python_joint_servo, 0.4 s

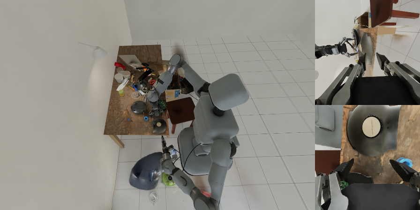R joints -134 -33 73 103 31 -19 -51, 383 -237 44, -6 17 -98, 98 18 -3, 100. L joints 25 -34 52 -99 54 -29 -12, 340 -17 33, 13 -93 -35, -8 35 -94, 29. Camera 398 384 1274, -2 -53 -85, -100 5 -1
right.servo_j([-2.343, -0.584, 1.282, 1.798, 0.545, -0.338, -0.891])
right.gripper.move(0.100)
left.servo_j([0.437, -0.601, 0.900, -1.721, 0.945, -0.511, -0.216])
left.gripper.move(0.029)

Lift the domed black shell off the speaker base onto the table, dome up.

right.servo_j([-2.291, -0.565, 1.287, 1.823, 0.546, -0.350, -0.932])
left.servo_j([0.382, -0.541, 0.943, -1.768, 0.918, -0.516, -0.231])
left.gripper.move(0.030)
